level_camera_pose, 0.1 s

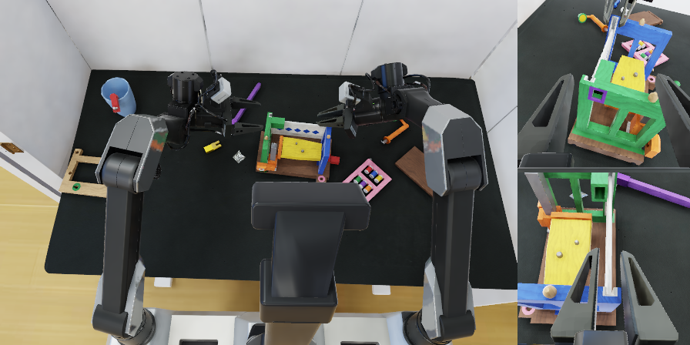R 152 818 491, -88 47 11, 13 0 99, 20. L -13 795 487, 98 17 8, 11 -18 -98, 69. Camera 968, -1 92 39, 100 1 0
R538704373412547511513500599020 L497699372598517508511482402069

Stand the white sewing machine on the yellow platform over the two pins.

R538704373412547512513500599021 L488701376596523517521484404036
